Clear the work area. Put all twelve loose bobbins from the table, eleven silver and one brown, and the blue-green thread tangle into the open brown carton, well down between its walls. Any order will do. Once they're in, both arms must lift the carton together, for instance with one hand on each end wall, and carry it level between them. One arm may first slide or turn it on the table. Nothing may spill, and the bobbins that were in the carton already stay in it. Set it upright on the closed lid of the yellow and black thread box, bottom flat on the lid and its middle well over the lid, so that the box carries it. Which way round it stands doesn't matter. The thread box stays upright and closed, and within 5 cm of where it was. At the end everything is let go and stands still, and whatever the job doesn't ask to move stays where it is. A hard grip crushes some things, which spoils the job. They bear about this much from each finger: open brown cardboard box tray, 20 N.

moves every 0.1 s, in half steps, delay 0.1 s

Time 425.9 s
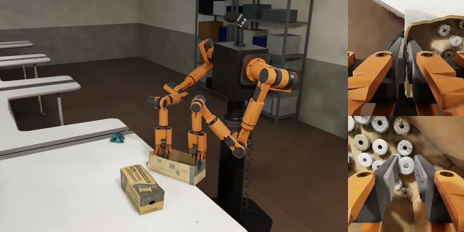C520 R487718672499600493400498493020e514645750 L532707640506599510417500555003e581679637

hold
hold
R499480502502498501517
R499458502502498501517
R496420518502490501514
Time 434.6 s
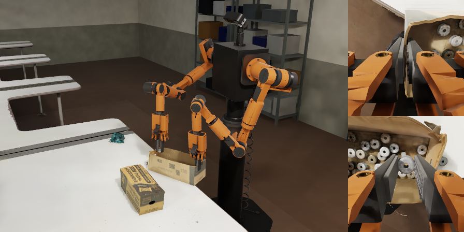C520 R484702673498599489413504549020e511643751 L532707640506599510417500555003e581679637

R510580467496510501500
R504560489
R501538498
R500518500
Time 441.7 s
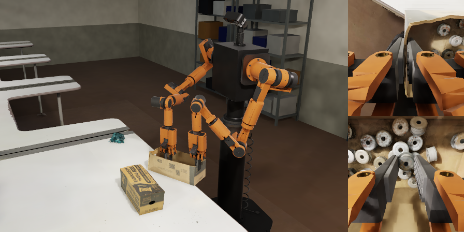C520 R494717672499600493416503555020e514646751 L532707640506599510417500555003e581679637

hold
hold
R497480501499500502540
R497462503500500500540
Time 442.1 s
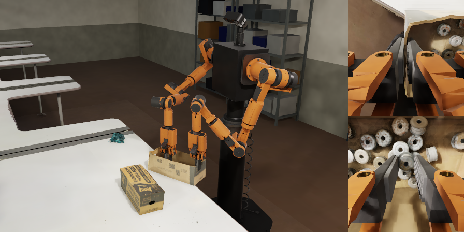C520 R494717672499600493416503555024e514646751 L532707640506599510417500555003e581679637

R484430520502498501540
R470404536502494501526
R449412560502490501514 L495500496500504500500e498496476
R433430580502490501506 L488500492500506500500e495494466
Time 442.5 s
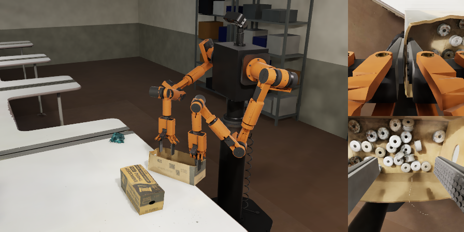C520 R491702677499600495414502551068e508643754 L532707640506599510417499556003e580678636

R424454594502490501500 L473500482500514500500
R422468599502490501500 L462500476500520500500
R419482603502490501500e459516566 L451498470500524500500
R419492603502490501500e468518565 L443498465500528500500
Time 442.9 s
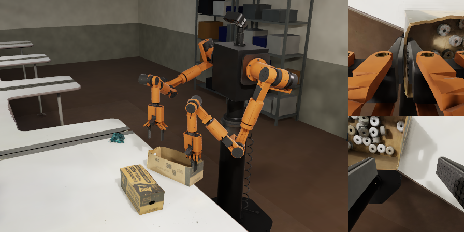C520 R475692696499600496410501544071e496643766 L526707637507599509425499566003e576675628

R420502603503492499500 L438498465499528502500
R420504603503490499500 L437498469499528502500
R419508603502490501500 L438498471500528500500
R419512603502490501500e478512568 L436498471500528500500
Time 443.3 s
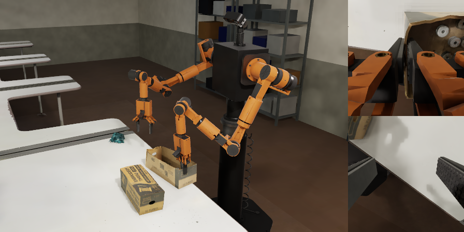C520 R458692718499600498407500536071e489646780 L513707630508599507440499580004e569668619

R420518603502490501500e484512562 L445498476500524500500
R423524602502492501500 L454498481500520500500
R423526602503492499500 L468498489499514502500
R421528601503490499500 L479498493499508502500
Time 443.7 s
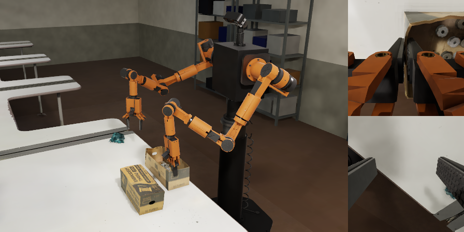C520 R442696739500600499404500527071e484647795 L502707625509599506455499589004e562661614

R421532601502490501500 L491498497
R424536600502492501500e493500549
R427540597502492501500e495498538
R428540593502492501500
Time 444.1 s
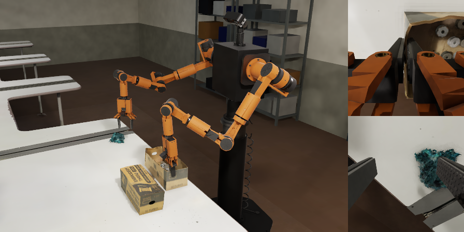C520 R426704760500600500402500519071e481646807 L500707625509599506457499590004e560660613

R439536580502494501500
R449530567
R465520543
R480512527
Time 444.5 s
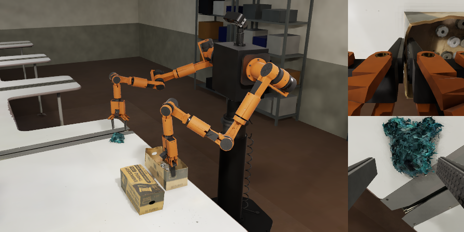C520 R414711776500600501401500516071e479644812 L500707625509599506457499590004e560660613

R492506512e501502490
Re504504489
hold
hold
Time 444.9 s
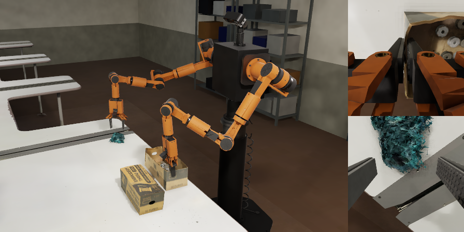C520 R411711778499600501401499516071e479643812 L500707625509599506457499590004e560660613

hold
R502508494
R504518489
R506538489
R505554491
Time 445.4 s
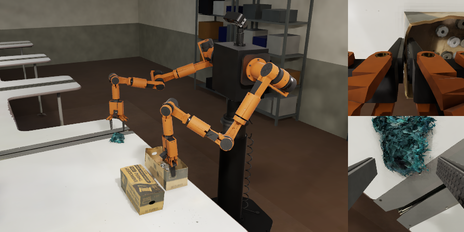C520 R412714776499600501401499515071e479644811 L500707625509599506457499590004e560660613

R506552496
R503544497
R501530498
R500518500e507506486
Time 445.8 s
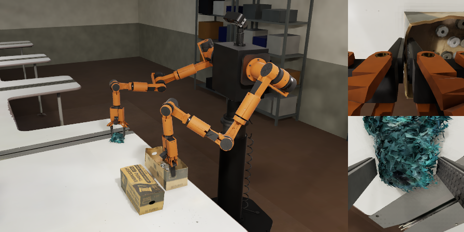C520 R413724775499600501401499516071e481647810 L500707625509599506457499590004e560660613

R500508500e505504487
R503504499
hold
hold
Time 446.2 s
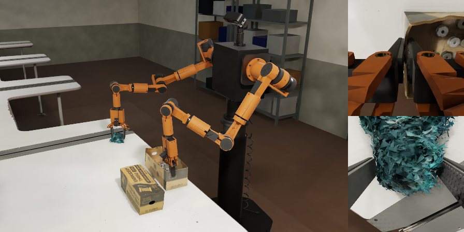C520 R413726776499600501401499516071e482648808 L500707625509599506457499590004e560660613

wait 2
R500500500500498500495
R500500500500498500495
R500500500500500500495
R500500500500500500495
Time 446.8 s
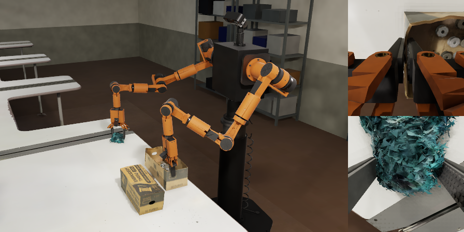C520 R413726776499600501401499515067e482648808 L500707625509599506457499590004e560660613

R500500500500500500495
R500500500500500500495
R500500500500500500495
R500500500500500500495
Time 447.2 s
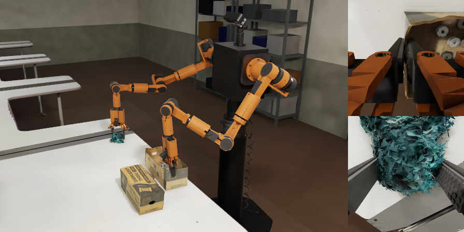C520 R413726776499600501401499515061e482648808 L500707625509599506457499590004e560660613

R500500500500500500495
R500500500500500500495
R500500500500500500495
R500500500500500500495
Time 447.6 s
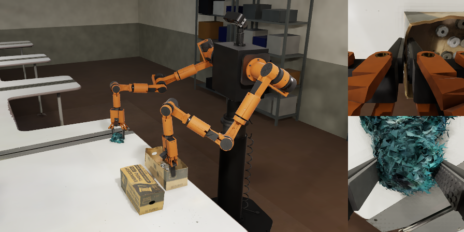C520 R413726776499600501401499515058e482648808 L500707625509599506457499590004e560660613

R502484494500500500508
R506468489
R516436478498506499500
R525408466497512497500
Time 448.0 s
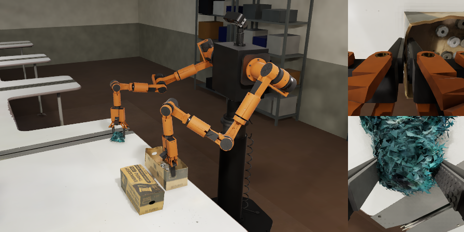C520 R415722774500600501401500516058e482648808 L500707625509599506457499590004e560660613

R533394448497520497500
R542392436496526499500
R555404424494526498500e507496445
R563414419494528498500e513498435
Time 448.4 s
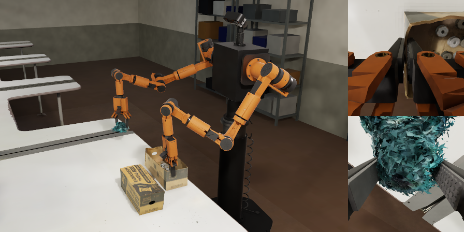C520 R422700763502600498405502532058e481645803 L500707625509599506457499590004e560660613

R572432407495528496500
R574446401495526496500
R580464395494526498500
R583478394494528498500
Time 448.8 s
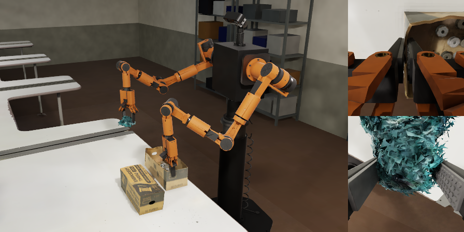C520 R437686743502600494415505552058e485645788 L500707625509599506457499590004e560660613

R585492392495526496500
R585498392495526496500
R586500391495528496500e565512419
R584500390494526498500e566508422
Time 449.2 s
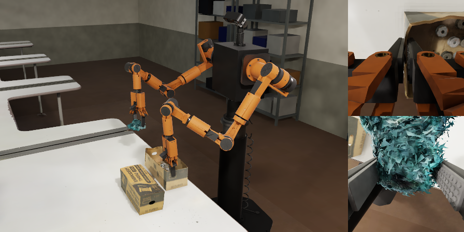C520 R454684721503599490429509570058e496647773 L500707625509599506457499590004e560660613

R583500387492526497500
R581500387493526495500
R577500385495526496500
R575500385494528498500
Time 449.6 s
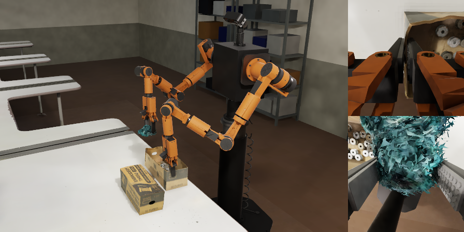C520 R471684697502599484446514583058e508647758 L500707625509599506457499590004e560660613

R570506383496520499500e535474451
R565512379498510499500e491460471
R547550400
R537586420
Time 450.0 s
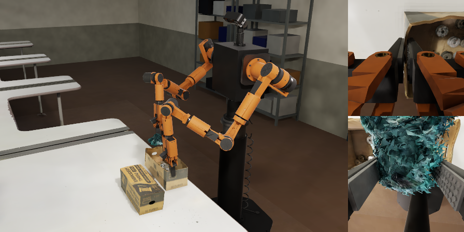C520 R485687672501598481458518589058e514643749 L500707625509599506457499590004e560660613

R524604451
R513608475
R507592487
R504574495
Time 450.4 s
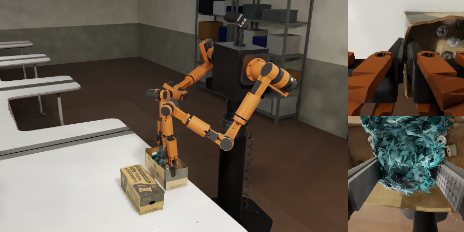C520 R489708663500598482457517589058e513643749 L500707625509599506457499590004e560660613

R503548499
R502528501
R500512500
hold
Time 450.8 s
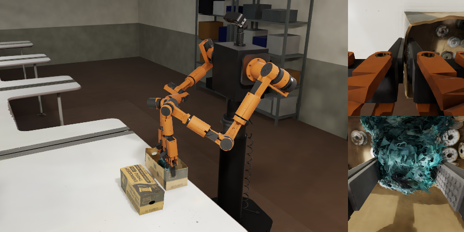C520 R490717662501598482457517589058e514645750 L500707625509599506457499590004e560660613

hold
hold
R500500500500500500516
R500500500501500498516
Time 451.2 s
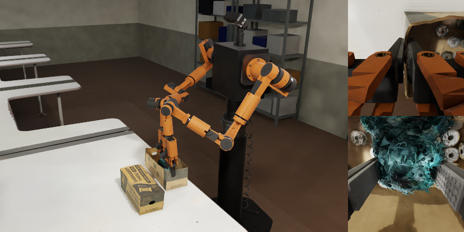C520 R490717662501598482457517589059e514645750 L500707625509599506457499590004e560660613

R500482500500500500512
R502466501
R498440499
R498422499
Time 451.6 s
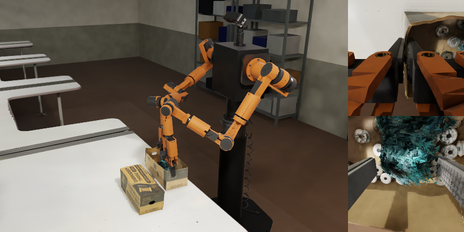C520 R491713663501598482457517589071e513645751 L500707625509599506457499590004e560660613

R501424504490482505500
R502434513481466512500
R501454532472452518500
R505468544465440521500
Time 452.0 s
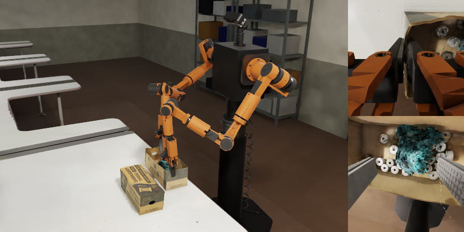C520 R490696664498596471440522577071e509648757 L500707625509599506457499590004e560660613

R506488555463438521500
R506498555463438521500
R505504551465440521500
R507504547464440523500
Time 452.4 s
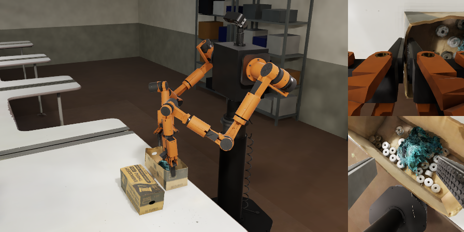C520 R492694674503585447408524533071e506663781 L500707625509599506457499590004e560660613

R506506543463440521500
R505508540463438521500
R504512531463438521500
R504514525464440519500
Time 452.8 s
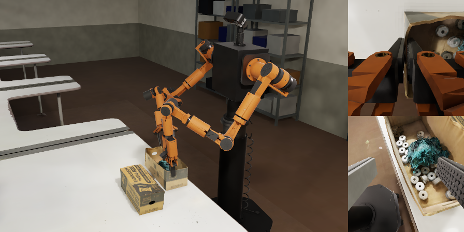C520 R494695682520569431402507480071e506671802 L500707625509599506457499590004e560660613

R501514515472454513500
R500512506480466510500
R502504501490482505500
hold
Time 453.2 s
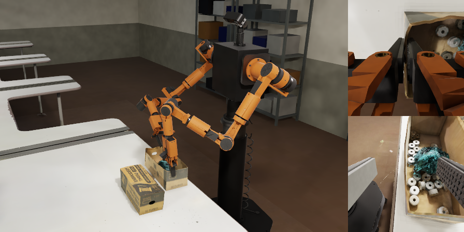C520 R494698685536559427414491450071e506671807 L500707625509599506457499590004e560660613

hold
hold
R496518499500500500460 L500500500500500500511
R496538499500500500460 L500500500500500500511
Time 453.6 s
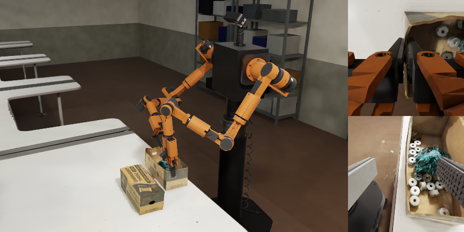C520 R494699685537558428414491449067e505671807 L500707625509599506457499590005e561660613

R496540499501502498460 L500500500497500503509
R499536497501500498471 L498500499495500509500
R499528497500500500489 L498502499490500522500
R498522499 L498502499484500533500
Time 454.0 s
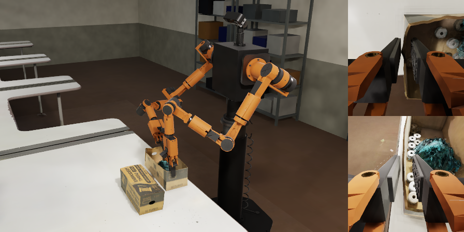C520 R493705685537558427414491449014e507672806 L500706625503600503457499590013e563662613

R498512499 L503504499483500534500
R500506500 L501502498483500534500
L501502498485500529500
L502502501489502524500
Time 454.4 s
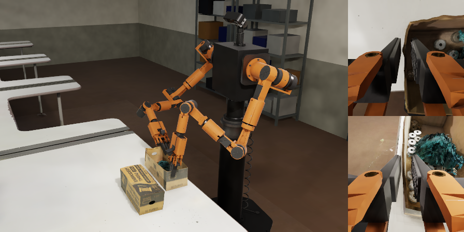C520 R493708685537558427414491450013e508672806 L499706624479597491457499590013e575670612

L502500501495502515500
L502500501497500509500
hold
hold
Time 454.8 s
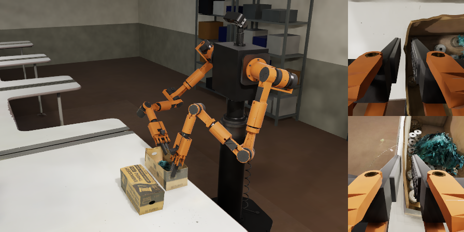C520 R493708685537558427414491450013e508672806 L499706624469594487458499591013e582674611

hold
hold
L499500502500500500492
L500500500500500500492
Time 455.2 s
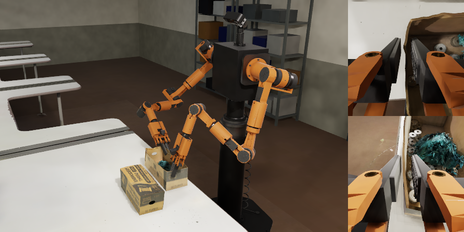C520 R493708685537558427414491450013e508672806 L499706624469594487458499591012e582674611

L500500500500500500495
hold
hold
hold
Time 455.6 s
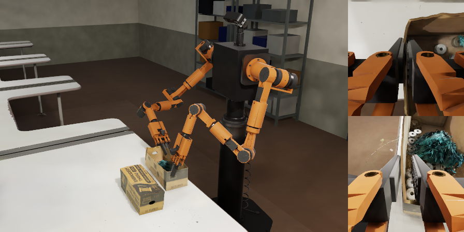C520 R493708685537558427414491450013e508672806 L499706624469594486458499591003e582674611

R500500500500500500493
R500500500500500500493
hold
hold
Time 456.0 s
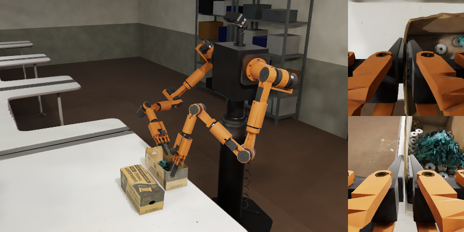C520 R494708685537558428414492449003e508672806 L499706623469594486458499591003e582674611

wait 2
R498490499 L500490500
R498480499 L500480500
R499456497 L499456497
R499436497 L497434497
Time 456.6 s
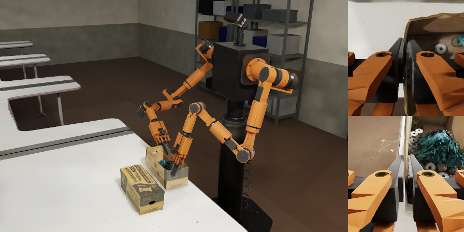C520 R495706685537558428414492449003e507672806 L500704623470594486458500591003e580672610

R494414492 L493412491
R493402485 L490400486
R486402469500504500500 L477400468499504502500
R480406455500506500500 L465406456499506502500e439444487
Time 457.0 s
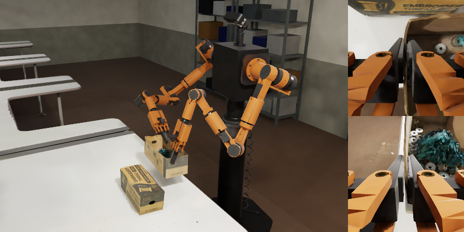C520 R493688682537558428414492450003e502667802 L498686621469594486458500591003e569665609

R474436431500510500500 L448434431500510500500e458448470
R468464412500512500500 L437462414500512500500
R465484402500514500500 L434484406499514502500
R463494402500514500500 L433494402499514502500
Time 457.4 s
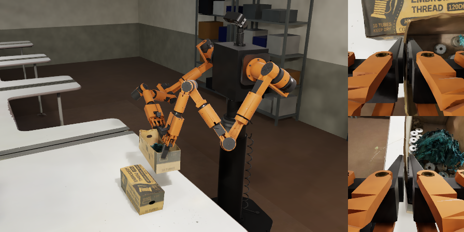C520 R487677667531558425410492456003e497660789 L487674606468594489465500594003e561654602

R465498402500514500500e513468417 L435498402500514500500
R466498405500514500500e515464418 L434496404500512500500
R470498413500512500500 L441496415500512500500
R472498418500510500500 L447498424500510500500
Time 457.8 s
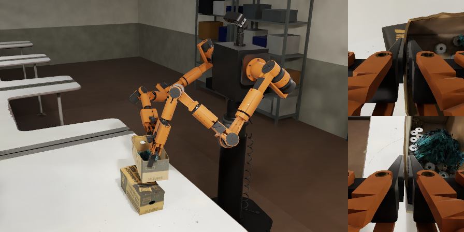C520 R479677647523559422406492466003e499653774 L474674586467594492475500597003e561644591

R477510434500508500500 L457510438500508500500
R483520447501508498500 L465518449499506502500
R488526468 L479526469
R495530483 L491532484
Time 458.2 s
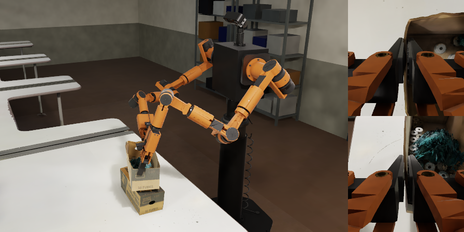C520 R474680634518559421405491471003e500646764 L465677574467594493480500598003e559638587

R498524495 L496524494
R499514497 L499514497
R501506498 L501508498
hold
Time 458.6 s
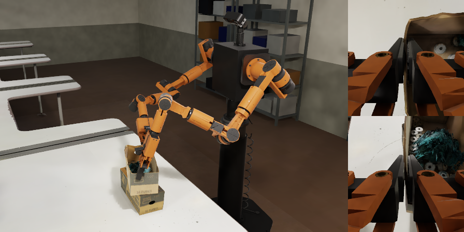C520 R473684633518559421405491471003e501645762 L464681572466594493480500598003e560639587

hold
hold
R500500500500500500524 L500500500500502500523
R500500500500500500524 L500500500500502500523
R500486500500500500517 L500486500500500500517
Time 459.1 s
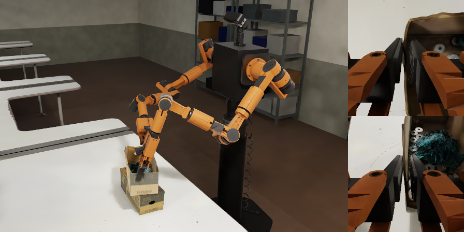C520 R473684633518559421405491472016e501645762 L464681573466594494481500598016e560638587

R500474500 L500470500
R500444500 L500438500
R500418500 L498412499
R495420526 L515416493
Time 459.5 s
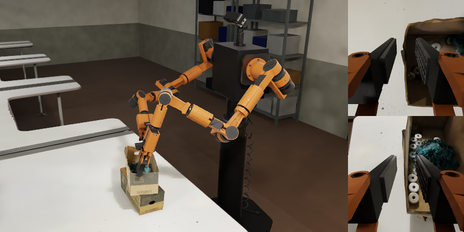C520 R474676633518559421404492472025e499644763 L464673573467594494481500598025e558635586

R492434552 L537430486
R485462571e490528541 L540460484
R487482578e499536544 L529482489
R492496559 L515496495
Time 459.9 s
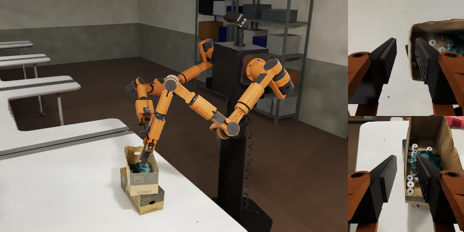C520 R472662643518558421405490471025e495644768 L470661571466594494482500598025e558630583

R493498536 L505500498
R496500516
hold
hold
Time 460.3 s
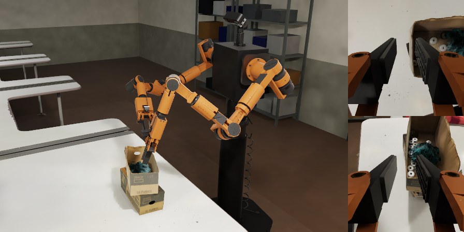C520 R470662650517559421405490472025e495648773 L471660570466594494482500598025e559631582

hold
hold
hold
hold
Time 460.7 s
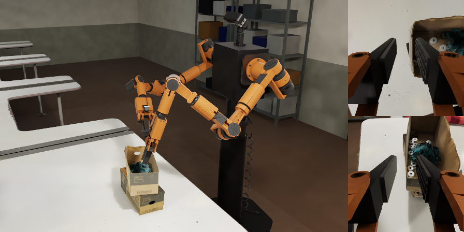C520 R470662650517559421405490472025e495648773 L471660570466594494482500598025e559631582

hold
hold
hold
hold
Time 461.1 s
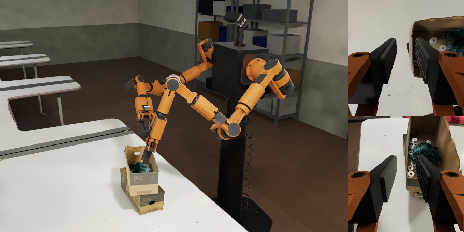C520 R470662650517559421405490472025e495648773 L471660570466594494482500598025e559631582

hold
hold
hold
